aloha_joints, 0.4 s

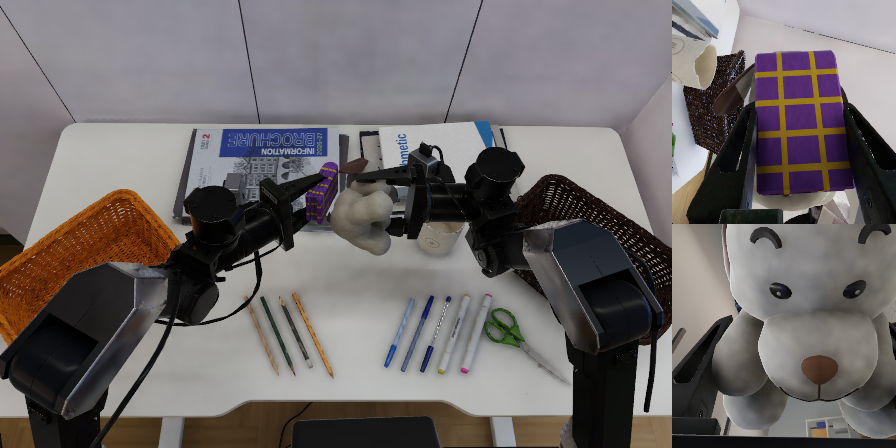R joints 18 128 -63 -64 71 106, 390 -42 236, 2 100 0, -26 0 -96, 87. L joints -27 118 -51 -58 -24 -100, 411 28 228, 60 -79 -14, 24 2 97, 50. Camera -1 19 873, 49 -2 -87, -2 -100 2
[-0.480, 2.059, -0.893, -1.011, -0.417, -1.738, 0.51, 0.321, 2.232, -1.106, -1.115, 1.240, 1.842, 0.89]

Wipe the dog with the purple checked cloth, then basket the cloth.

[-0.405, 2.321, -1.265, -0.942, -0.675, -1.754, 0.29, 0.321, 2.232, -1.106, -1.115, 1.242, 1.842, 0.63]
